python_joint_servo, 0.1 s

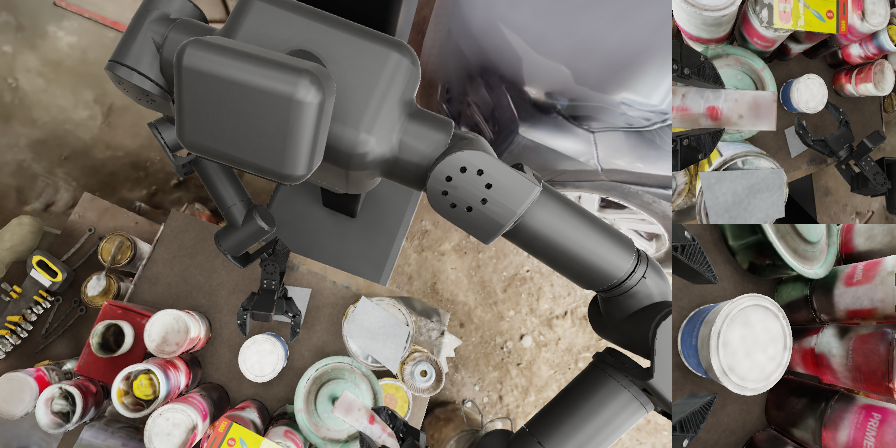R joints 0 -21 54 -104 -32 23 -43, 372 19 75, 77 22 -60, 29 -96 3, 107. L joints -56 79 -63 -104 23 9 -74, 390 297 294, -7 -51 -85, -99 12 0, 45. Camera 226 147 1069, -20 -9 -97, -42 91 0
right.servo_j([-0.005, -0.366, 0.947, -1.816, -0.565, 0.397, -0.757])
right.gripper.move(0.107)
left.servo_j([-0.977, 1.379, -1.100, -1.822, 0.404, 0.165, -1.286])
left.gripper.move(0.045)

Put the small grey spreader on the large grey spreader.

right.servo_j([0.010, -0.379, 0.951, -1.840, -0.565, 0.403, -0.769])
right.gripper.move(0.108)
left.gripper.move(0.027)
